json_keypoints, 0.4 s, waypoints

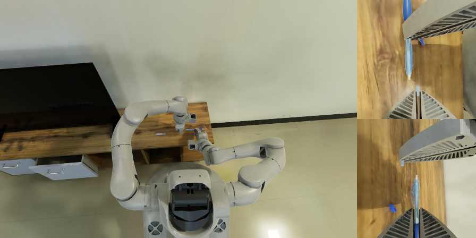R 499 -87 48, 81 17 -56, 57 -1 82, 7. L 497 13 33, -1 0 -100, -100 1 1, 4. Camera -138 27 1264, 52 0 -86, -4 -100 -2
{"right": {"points": [402.1, -107.9, 115.8, 491.5, -87.3, 37.3, 507.1, -87.5, 59.6]}, "left": {"points": [497.9, 12.8, 153.0, 485.0, 13.3, 33.1, 509.1, 13.0, 33.0]}}

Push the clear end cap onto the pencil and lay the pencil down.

{"right": {"points": [402.2, -107.9, 116.0, 493.3, -87.3, 39.9, 505.6, -87.5, 57.5]}, "left": {"points": [509.5, 2.1, 173.1, 499.4, 2.7, 53.1, 520.0, 2.5, 53.1]}}
